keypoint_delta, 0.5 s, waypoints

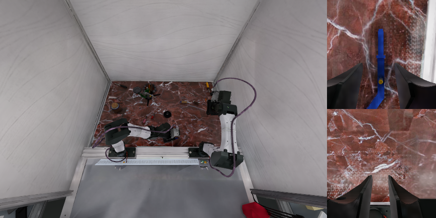R 339 734 417, -1 82 57, 100 0 1, 23. L 77 935 290, 73 68 8, 8 2 -100, 44. Camera 964, 1 86 51, 100 -1 0

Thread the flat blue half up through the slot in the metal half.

R500500500500500500500500500 L496508498498502501496503501
